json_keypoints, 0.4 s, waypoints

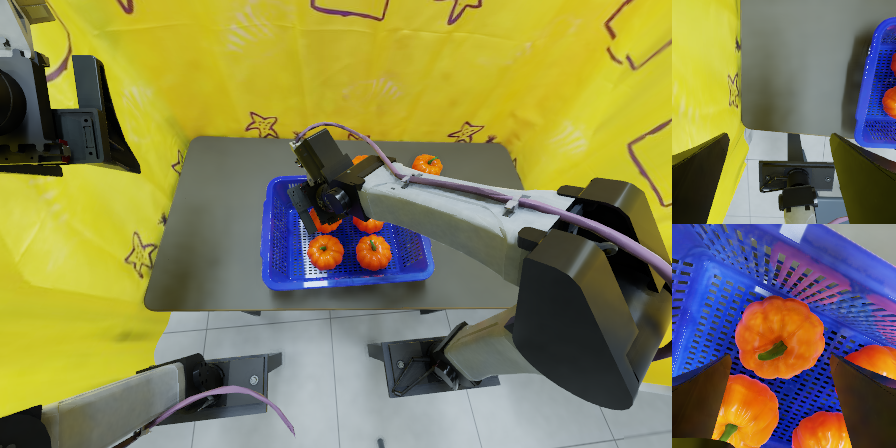R 323 -18 56, 45 19 -87, 42 -91 2, 87. L 276 275 317, 50 2 -86, 1 -100 -1, 87. Camera 59 7 564, 42 -8 -90, -9 -100 5
{"right": {"points": [269.0, -41.1, 160.6, 300.0, 30.2, 54.7, 345.3, -66.5, 56.8]}, "left": {"points": [215.8, 272.7, 420.7, 276.9, 221.3, 316.4, 275.6, 328.3, 317.8]}}

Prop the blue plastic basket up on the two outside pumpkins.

{"right": {"points": [239.0, -52.8, 252.7, 267.7, 20.4, 149.1, 325.0, -61.8, 155.5]}, "left": {"points": [215.8, 272.7, 420.9, 277.0, 221.3, 316.7, 275.7, 328.2, 318.1]}}
